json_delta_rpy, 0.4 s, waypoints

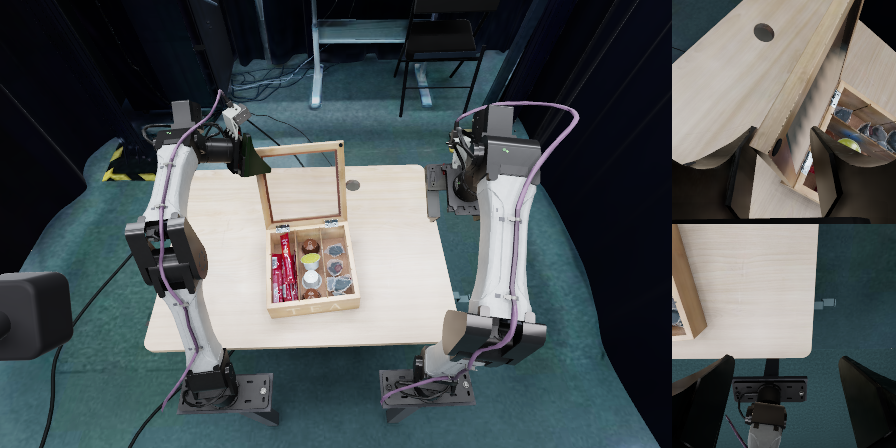R 277 -275 298, 43 -1 -90, -1 -100 1, 86. L 494 148 236, 39 -82 -42, -79 -53 31, 43. Camera -133 -29 884, 56 0 -83, -3 -100 -1

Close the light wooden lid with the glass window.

{"right": {"position": {"x": 0.0, "y": 0.1, "z": 0.0}, "grip": 1.00}, "left": {"position": {"x": -83.6, "y": -6.7, "z": 40.4}, "rotation": {"roll": 16.2, "pitch": -14.7, "yaw": -4.5}, "grip": 0.42}}
